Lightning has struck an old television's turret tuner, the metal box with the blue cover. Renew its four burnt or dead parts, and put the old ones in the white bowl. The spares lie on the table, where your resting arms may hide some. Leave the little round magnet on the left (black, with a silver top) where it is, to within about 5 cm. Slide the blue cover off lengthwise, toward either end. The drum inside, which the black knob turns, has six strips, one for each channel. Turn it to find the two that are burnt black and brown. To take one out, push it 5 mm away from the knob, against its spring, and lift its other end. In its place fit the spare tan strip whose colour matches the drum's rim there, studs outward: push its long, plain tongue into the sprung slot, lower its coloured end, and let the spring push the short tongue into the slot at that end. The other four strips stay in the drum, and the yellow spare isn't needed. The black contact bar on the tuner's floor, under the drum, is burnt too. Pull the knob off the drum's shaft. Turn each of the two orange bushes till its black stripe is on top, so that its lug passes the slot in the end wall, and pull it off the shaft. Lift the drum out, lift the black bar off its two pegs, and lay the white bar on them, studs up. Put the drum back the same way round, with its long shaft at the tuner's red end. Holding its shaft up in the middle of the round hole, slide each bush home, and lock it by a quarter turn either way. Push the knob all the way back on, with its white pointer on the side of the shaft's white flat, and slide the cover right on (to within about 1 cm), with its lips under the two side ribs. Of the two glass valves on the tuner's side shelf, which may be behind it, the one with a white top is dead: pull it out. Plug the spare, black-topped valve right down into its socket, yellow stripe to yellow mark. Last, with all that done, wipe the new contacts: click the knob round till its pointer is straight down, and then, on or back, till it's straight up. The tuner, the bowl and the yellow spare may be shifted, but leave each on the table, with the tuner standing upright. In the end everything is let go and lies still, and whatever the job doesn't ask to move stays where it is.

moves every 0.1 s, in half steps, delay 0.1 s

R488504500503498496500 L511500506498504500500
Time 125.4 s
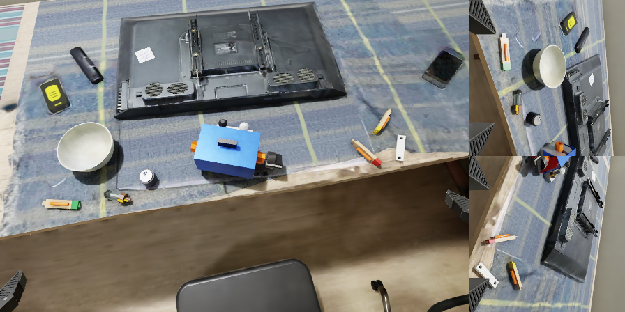C567 R612625295455559568583500555108e613638196 L394630253518560578598496480108e426630149

R475508502507496493500 L520500514498506502500
R446518505514488486489 L548502530493514503484
R422526507519484481489e434508436 L568504544491522503484
R445520501510490491479e462496449 L546502530495516503472
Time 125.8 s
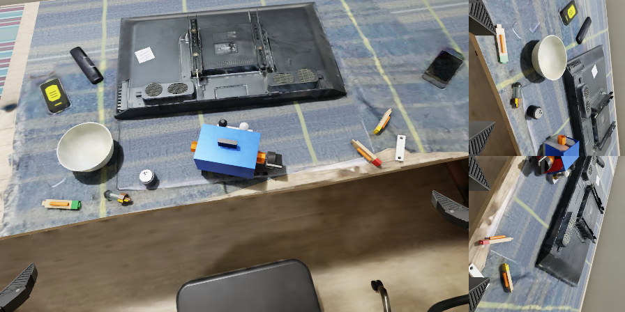C567 R604627297457556570580488559104e607641193 L401630258523563575596496474102e422629151

R481512491498496500484 L515500509498504502479
R498504498498500500490 L500500500500500500487
L500498502500500500495
hold
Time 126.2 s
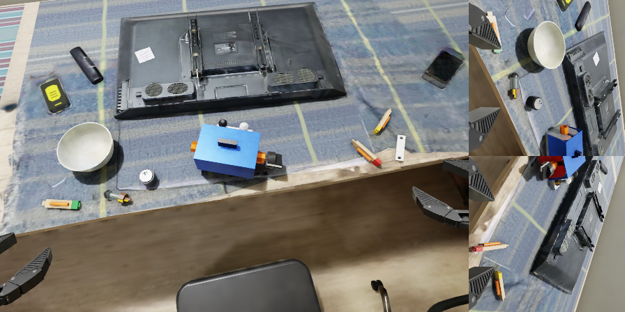C567 R600629296456556570578485561086e603640187 L404631260526564572595496469078e419628153

hold
hold
Re514484480
Re529464462
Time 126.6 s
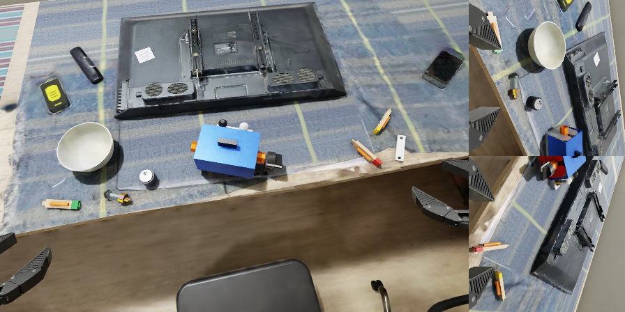C567 R600629297456556570578485561086e604639186 L404631260526564572595496469077e419628153

R505502497e534454455
R507502495e524464467
R505502497
hold
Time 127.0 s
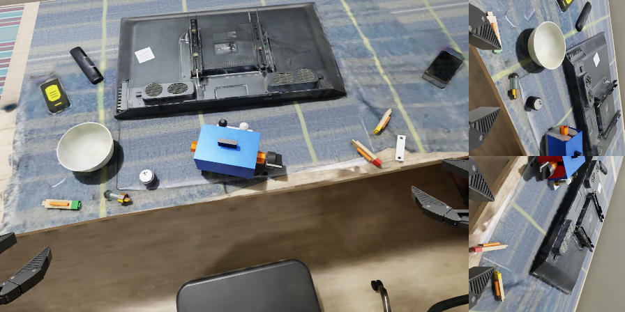C567 R600629297456556570578485561086e609633180 L404630260526564572595496469077e419628153

hold
hold
R502500500502498500510 L500500500502500500515
R502500500502498500510 L500500500502500500515
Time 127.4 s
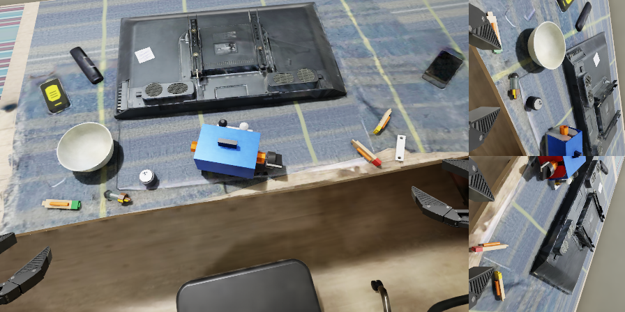C567 R600629297456556570577484562088e608632178 L404630260526564573595496469080e417628154

R455518503512490488496 L540502527496514501496
R406532506524480476493 L582504554489526504490
R421528497514484488482e472464438 L561502537491520505474
R469516493500496500486e503472472 L519500509498508502480
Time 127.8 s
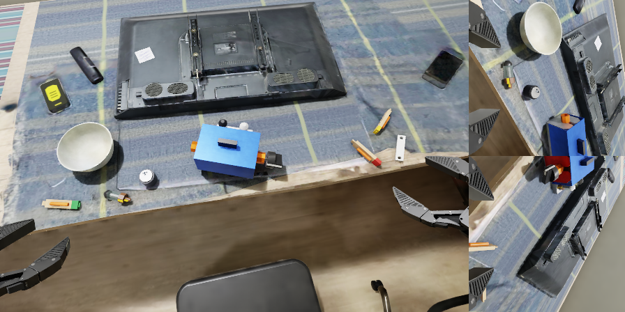C567 R590631298456552573570469564086e603631172 L413631266532567567592497460078e412627158

R499508496496500499491 L500500500500500500487
L500500500500500500495
hold
hold
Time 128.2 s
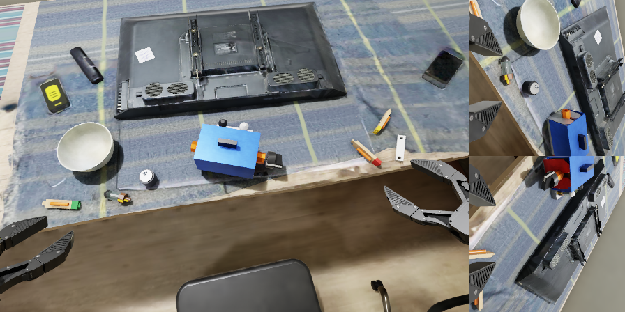C567 R588633298455553572569470565075e603627169 L415631267533568566591497458062e410626160

hold
R491502503502498498460 L509502506500504500469
R485504506505498497460 L518502513500508502469
R465512514508494491465e527466484 L540502527497518506477
R446518521512490488483e543456487 L560502539496526510492
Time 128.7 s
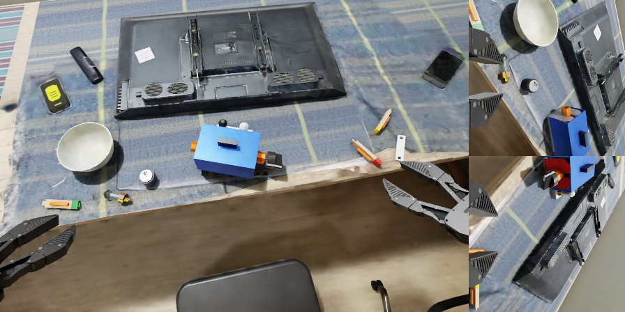C567 R586633299456552573568466565043e604627169 L418631269535569564589498454037e407625162

R426528520513484486493 L577504547496534512500
R421530523513484484500 L586504553494540511500e428442577
R415528524515482484500e561480533 L588504557494540513500e426426591
R413526524515482484500e565486545 L582504556493538515500
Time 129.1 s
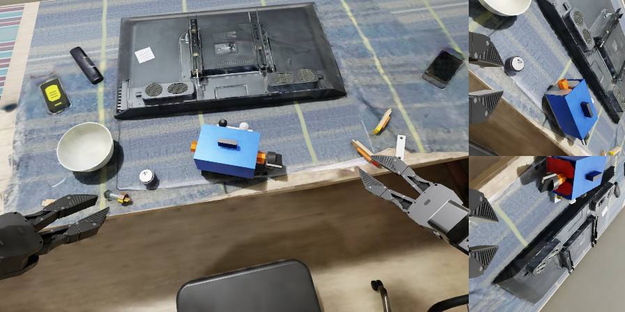C567 R572637307456548576556448565032e614621172 L436632281544575550572503431032e394613179

R412532516515482482500 L586504555494540513500
R411530509517482483500 L578500545496534510500
R441520500508486491500 L543504534497520508500
R441520492510486489500 L544506542496524512500e510518609
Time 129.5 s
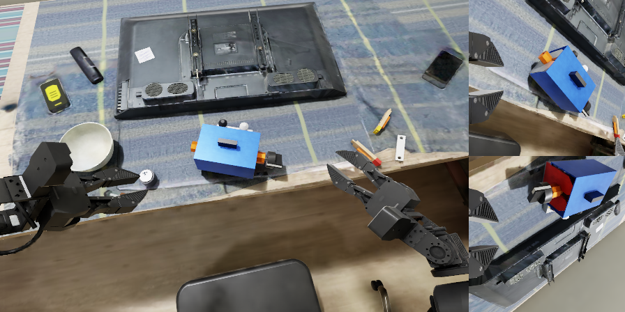C567 R558642309454545576543436564032e624619180 L451632289549579537555505416032e385597196

R426524494519484481500 L570504554494534513500e534572660
R401534475520478477500 L611496565494546513500e551552689
R400536469522478475500e514520551 L616494570495548517500e559508680
R408534466519478481500e496530538 L605500564495546517500e564482653
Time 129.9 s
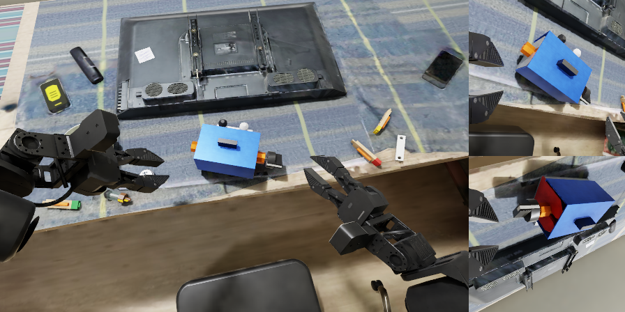C567 R544646308453541578525421557032e629620189 L464633299549584523534506406032e390601220

R418530472515482484500 L590502558494542513500
R442520480510488488500 L584504557494538513500
R462512485507492493500 L583504561493536515500
R483506493 L574504553494534513500
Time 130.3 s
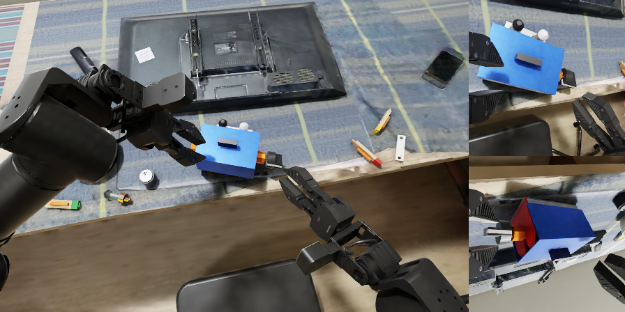C567 R530651303449538577510414550032e628625195 L484633311544590504503504400032e405596247

R492502497 L563504549496530512500
L541504535499518508500
L527504523499510504500
Re492504488 L510502512
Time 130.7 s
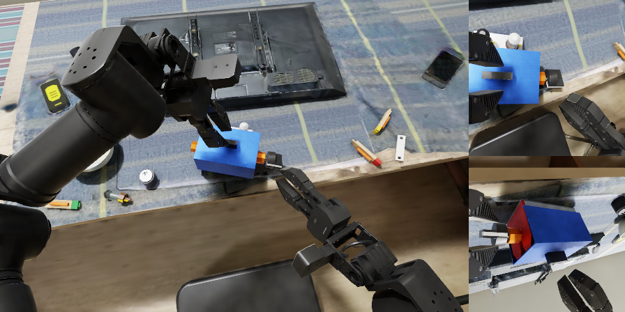C567 R529652303449538577508413549032e628626195 L495634319538592495484501401032e419591260

Re492504488 L504500503e503488505
Le500488502
hold
hold
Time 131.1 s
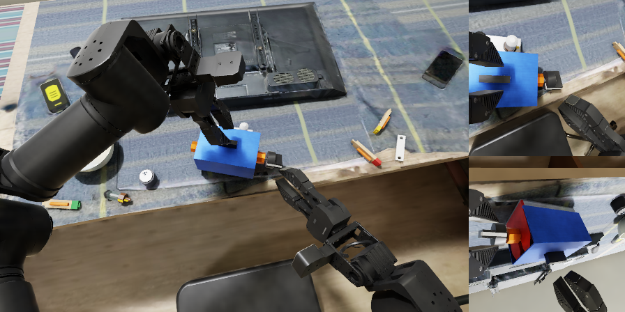C567 R529652303448538577508413549032e627626195 L496634320537593494483501401032e420590261

hold
R501510518501498508500 L496520499
R500520535504496515500 L494538501
R509522542505498507500 L494540497
R508520536 L498528498
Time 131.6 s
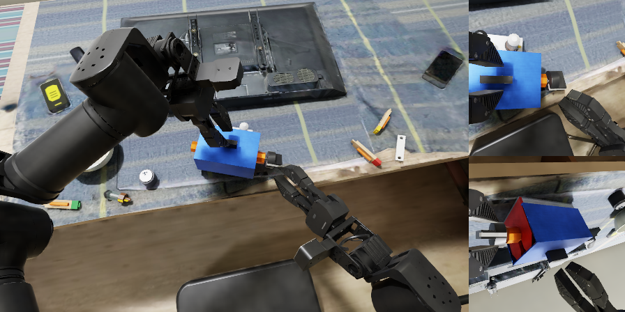C567 R529655307445534576513413548032e627627197 L495638320537593494483501401032e420591260

R505514533 L500522500
R503514533 L500522500
R503512533 L500522500e500496500
R503512531 L500522500e498496500
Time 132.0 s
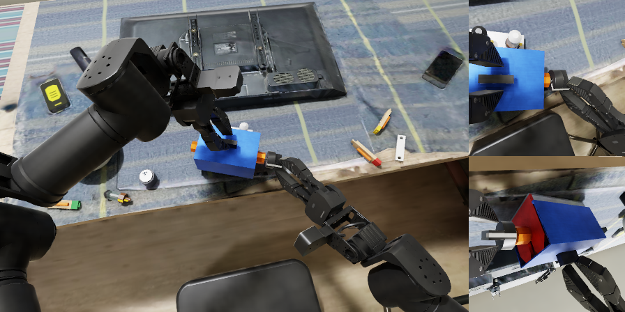C567 R530658313445533576513413548032e626629201 L496643320538592494483501401032e420593260

R501508518500500502468 L496512499500500502467
R499502506500500502467 L498504500500500502467
R498498502502500500478 L500502500500500500477
R498500500500500500486 L500500500500500500488
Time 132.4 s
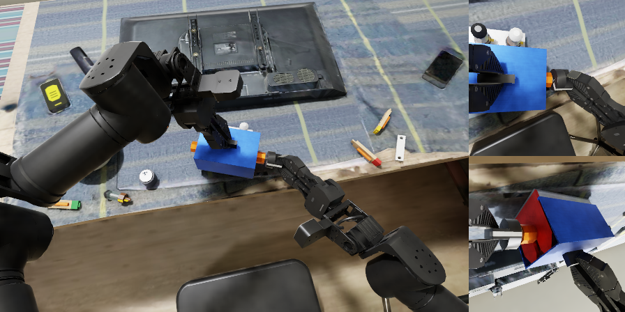C567 R530660316445533576513413547014e626630203 L495645320537593494483501401012e419593260

R498500500500500502486 L500500500500500500488
R498500500500500502486 L500500500500500500488
R509500497 L494500501
R517500495 L488500502
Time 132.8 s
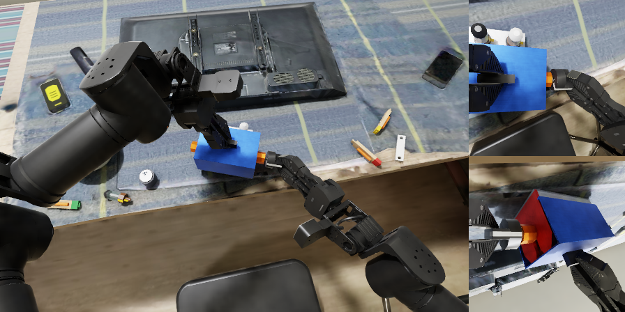C567 R530660316444533576514413547014e626630203 L495645320537593494483501402012e419593260

R523500496 L485500504
R525500498 L485498504
R527500498498500498490 L458498509
R528500501 L431498515
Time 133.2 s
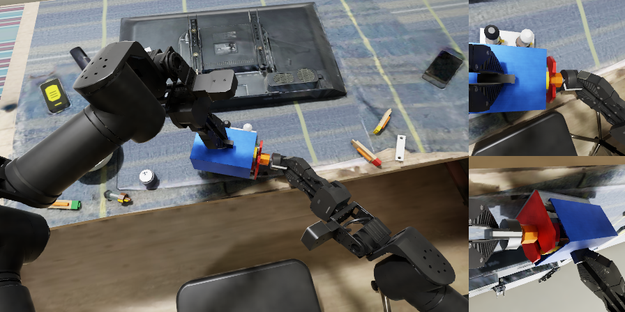C567 R534660315444533576514413548014e629627202 L492645320537593493482500402012e417593259

R530504515475500502490 L420498519
R530508525455500505490 L422498517
R538510539449502504490 L422498517
R547512546447504501490 L420498519
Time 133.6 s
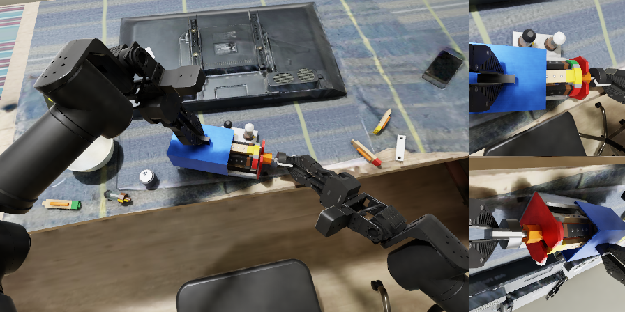C567 R537660316440547564515427567014e631625206 L476645323537593493482500402012e412592255

R556516554445506499490 L418498519
R548508555447504503490 L408498517
R528488549452500506490 L420494519
R532492550450502506490 L426492516
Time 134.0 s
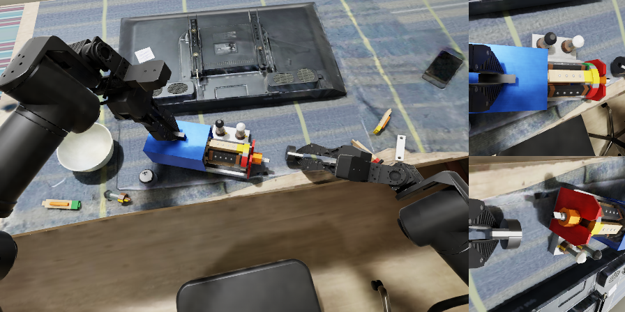C567 R546665323440569539516463591014e630627223 L460645326537593493482500402012e408591252

R529496545450500506490 L458462511
R527496545453500504490 L483434507e497460504
R517502533473502502490 L491424507502496498490e494454501
R505506521492502501490 L475434504502492502490
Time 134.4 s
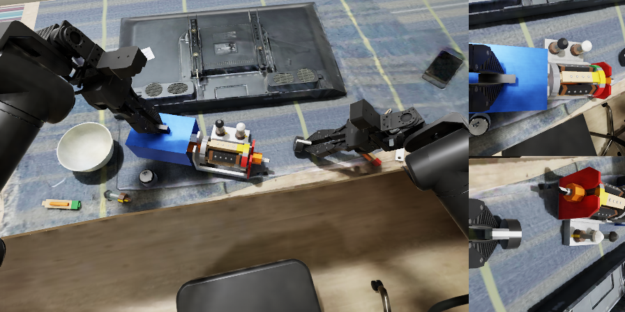C567 R552666330437577513517497598014e628624242 L452637327537592494483500401012e407587251

R498516502 L451456502500480502490
R498516500 L437470502502472500490
R498510500500498500518 L417484500502464498490
R498506498500500500518 L409490499500460498490
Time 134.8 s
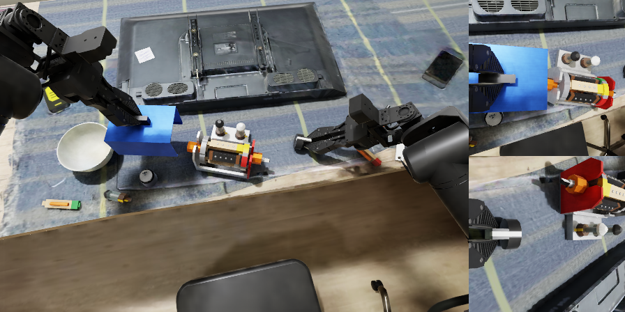C567 R552668332437577511518500598015e627624245 L441630328537593500500500400012e402583246

R498502498500500500516 L405494498500458500490
R500500500500500500507 L407494499502460500490
R500480500 L405492498502460500490
R500460500 L403494498500458500490
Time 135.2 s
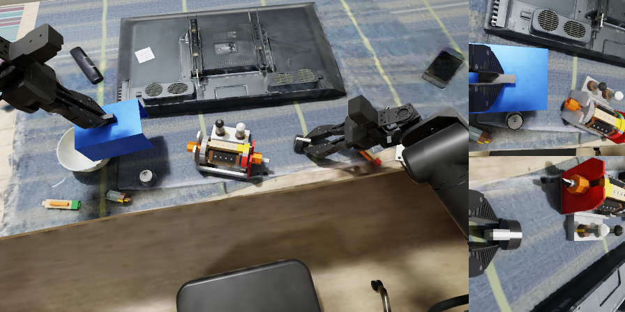C567 R552668331437577511518500598031e627624245 L421629327535593511530500405012e395582238

R498446502500500500500 L405494500502458498490
R496444501496498499500 L403494500502458498490
R479440494476496498508 L403494498500458500490
R462436485458496495508 L403494500500458500490
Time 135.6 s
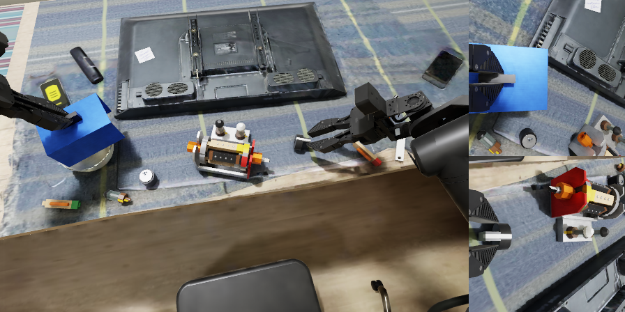C567 R551659330437577506517506598032e627621249 L400629326531593521558500418012e392582232

R472454499476496496506 L443492503502476500490
R488478510 L482494501502494500490
L504494503
L504494503
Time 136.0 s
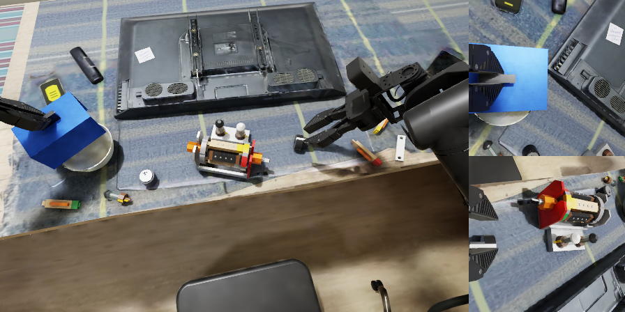C567 R547652330438579494515520597038e623615261 L390629326527593525569500427012e391581230

L504494503
L504494503
L502496502
hold
hold
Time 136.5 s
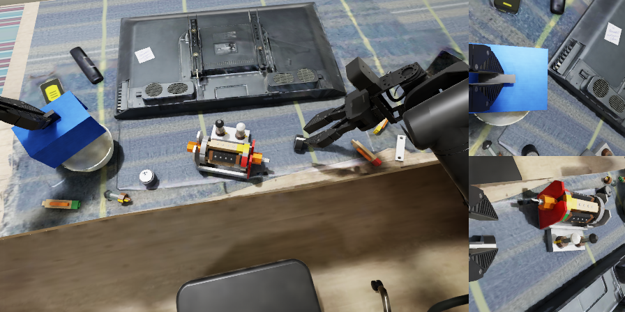C567 R547652329439579494515520597038e622615262 L390629326527593525568500427012e391581230

hold
R464496484472498497500 L460498499500482498490
R428492468444494497500 L419498499500464498490
R407488472442492494500 L395500497500456500490
R411492477444494493500 L397500495500456500490
R426502481454494494500e417452569 L409508497500462500490
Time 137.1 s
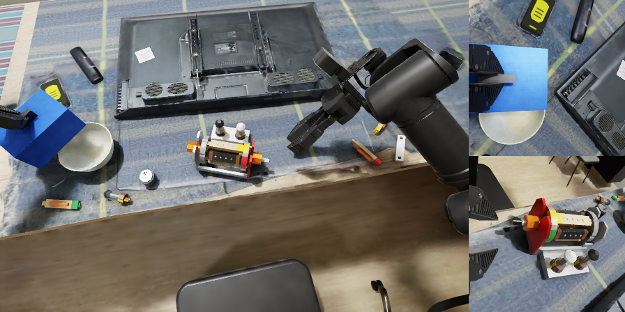C567 R534652322441571462512555583038e609610276 L374629326521593531584500446012e391581230

R445510489464496494500e433456550 L421516499500466500490
R478506498483500495500 L446540497498476500490
R492502501 L466560496498486500490
L487576496498494500490
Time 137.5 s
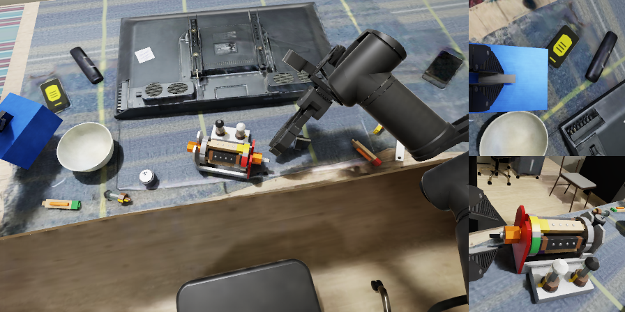C567 R524653319444563446512570570038e598604285 L360634326514593535593500464012e392582233

Re507480505 L496582497
Re509474506 L499560496e501536496
R507500505 L499536494e500526498
R504502503 L504522501
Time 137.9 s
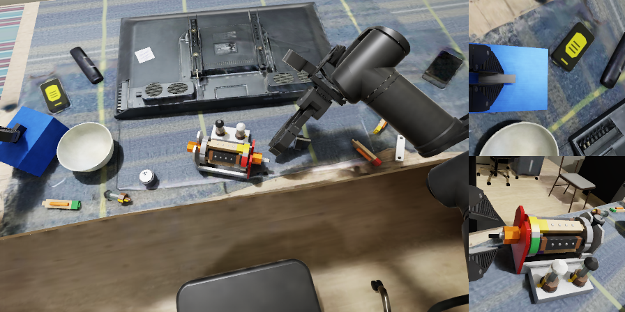C567 R524652319444563446512571570038e598601286 L359647326513593535594500466012e393587233

L500522498
Re503486505 L500514498500500500520
Re503486505 L500506498500500500520
R504498503 L498504498500500500517
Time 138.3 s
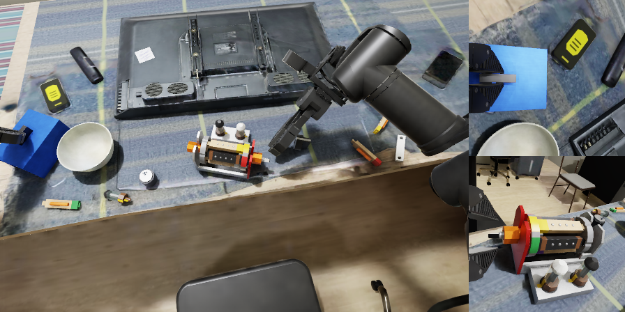C567 R524653319444563446512571570038e599600286 L360649326513593535594500465019e393589232

L496506497498500502507
L497506495
L499506496
L499506496
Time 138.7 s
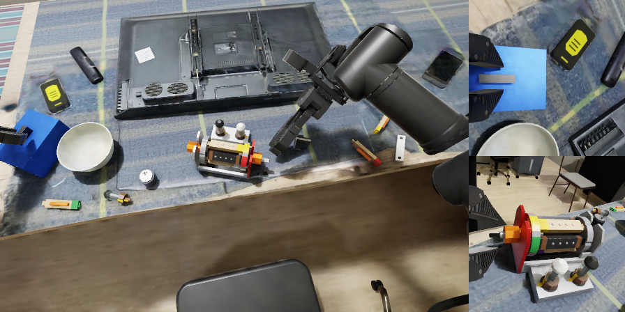C567 R524653320444563446512570570038e599599286 L360649326513593535594500465030e393589232

L497506495
L497486495
L497466495
L500456498
Re503482505 L505460497500502500500
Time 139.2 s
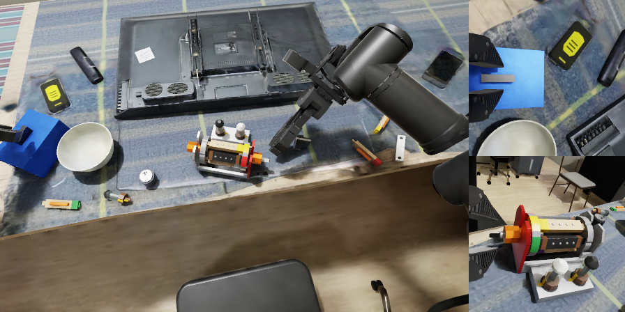C567 R524653320444563446512570570038e599598286 L360644326513593535594500465030e393587232

Re503478505 L553482497498520502500
R505502505 L600504497495536503500
R504502503 L630520498493546503500
L631524494493548505500
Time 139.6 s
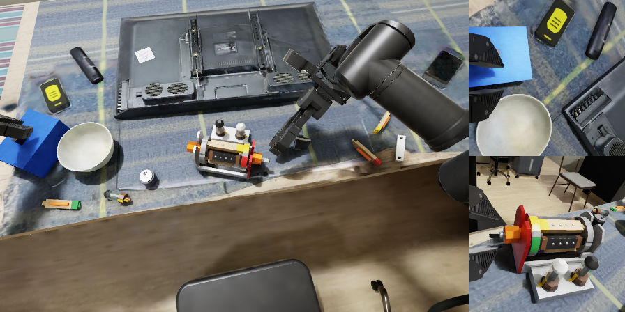C567 R524653319444563446512570570038e600596287 L374640326519593532586500449030e391587230

L631524494493548505500e504526503
Re501484504 L633522494493548503500e510528514
Re501482504 L636522499496548501505
R503500505 L632520498495548503505
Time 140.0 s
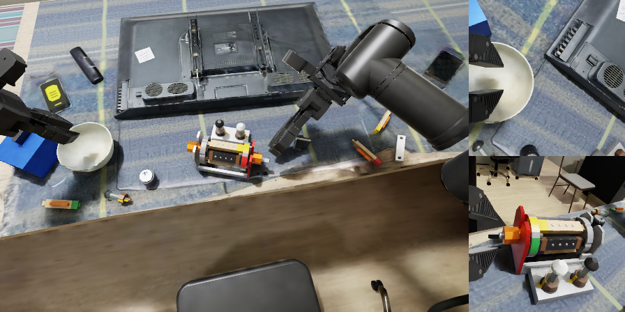C567 R524653319444563446512571570038e600595287 L402643326526594520563500423031e393590232

L631522496493548505500
L631520496495548505500
L630518498495546503500
L629520495493546503500
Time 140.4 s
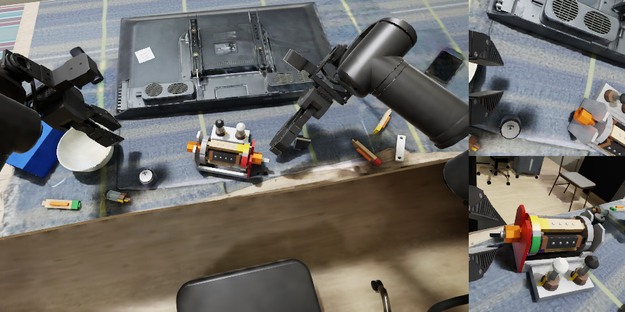C567 R525653320444563446513570570038e600594287 L429646326528596508533498406035e398592239

L629520495495548503500
L626520497495546503500
Re502488502 L612518499495540505500
Re502486502 L600516499495536503500
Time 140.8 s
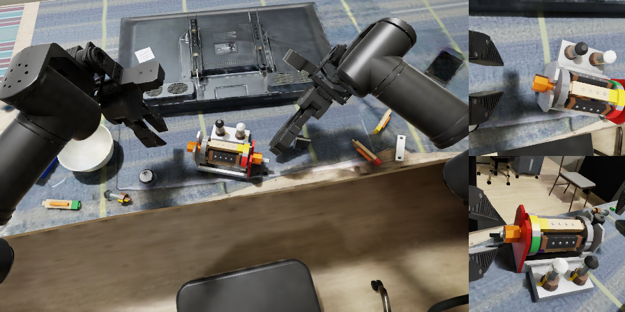C567 R524653320444563446512571570038e600594287 L457648325527596495499495400035e408593251

R506500503 L565512499498524502500
R504500501 L536512500497514504500
L512508500497506504500e511486510
L504506499e501488504
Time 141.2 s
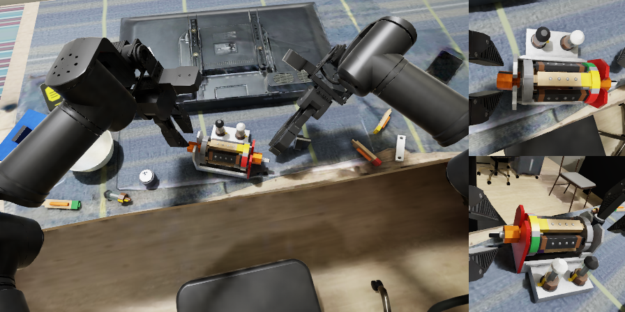C567 R524653320444563446512570570038e600592287 L470650325525596489483494402035e416593257

L492504501
L494506499
L496506497
L496506497
L496506499
L496508499
L496508497
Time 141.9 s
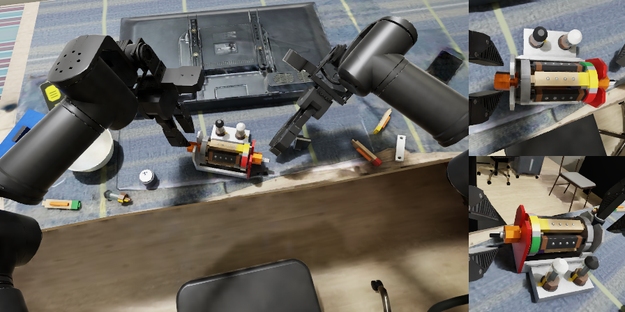C567 R524653320444563446512570570038e601592287 L470650325525596489482494402035e416592258

L496506497
L496506497
L496506497
L496506497
L496506499
L496506499
L498506500
L498506498
L498506498
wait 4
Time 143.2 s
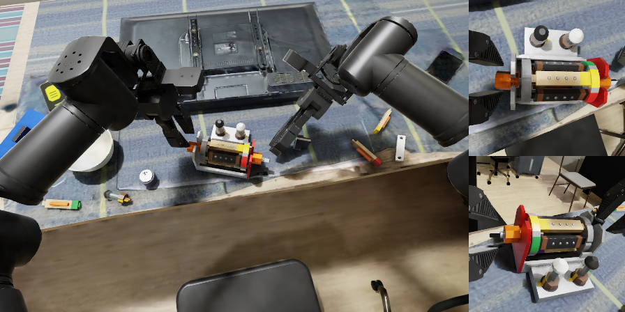C567 R524653320444563446512570570038e601592287 L470650325524596489482493402035e416592257

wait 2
L500504498512500498500
L499508496525500496500
R476510496498498498500 L500508490529502495500
R453520490 L504506488529502495500
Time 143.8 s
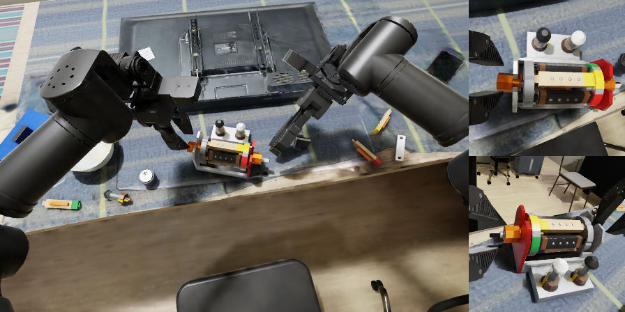C567 R524653320444563446513571570038e600592287 L469652325526597501483506402035e410594253

R460520485 L504506488529502495500
R480512488 L504508488529502495500
R489510492 L504508488525502494500
R488510488 L504508488523502496500
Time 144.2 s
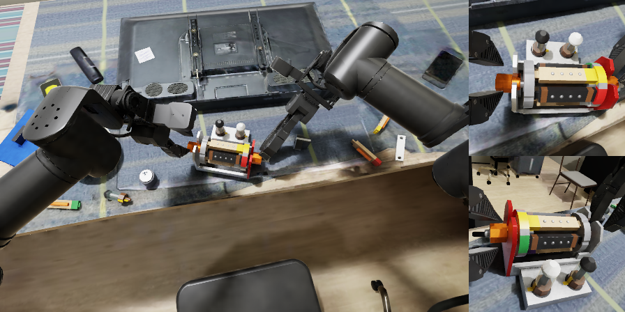C567 R518656318445563446513571570038e596594288 L469654324529593522484528405035e401597243

R490510488 L505510495514502498500
R489510490 L507514497506502499500
R493506493500498500461 L508512503
R495502495500498500461 L506514501
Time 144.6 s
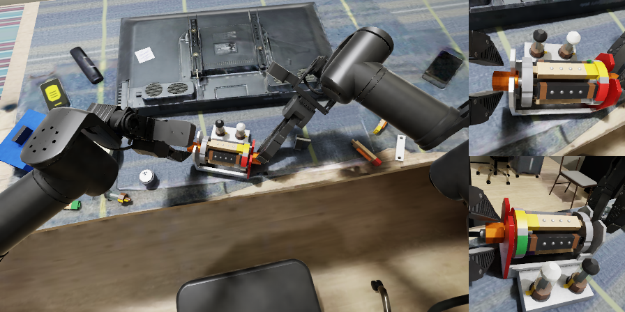C567 R516658316445563445512571569029e596596288 L470656324530590531483537409035e398600238

R498500500500498500472 L508514503
R498500500500498500471 L507516505
R498502500500500500471 L506510503500500500464
L502502500500500500464
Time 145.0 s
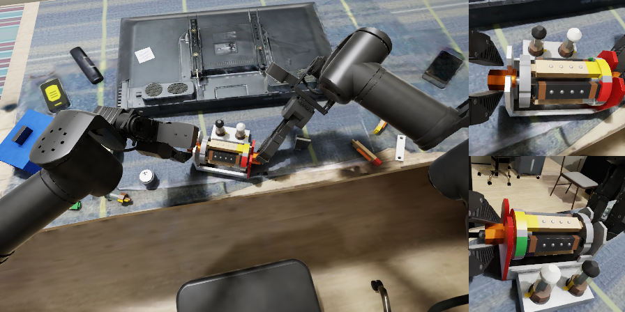C567 R516658316445563445512571569029e596596288 L470659324530590531483537409032e399601238

L502498500500500498471
L502498500500500498471
L502498500500500500471
R498500500515498496490 L502498502512502498490
